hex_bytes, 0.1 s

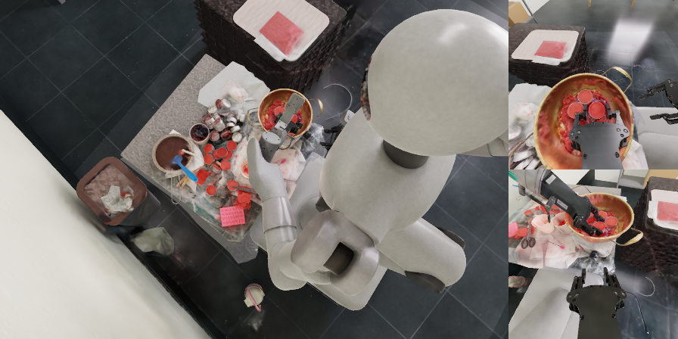R 264 1175 425, -74 62 27, 35 1 94, 44. L 139 1158 489, 38 65 65, 86 0 -51, 45. Camera 1243, 1 97 25, 100 -1 0

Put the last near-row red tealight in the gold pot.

80080080080080080065E8577F578C7FF80080C5D5
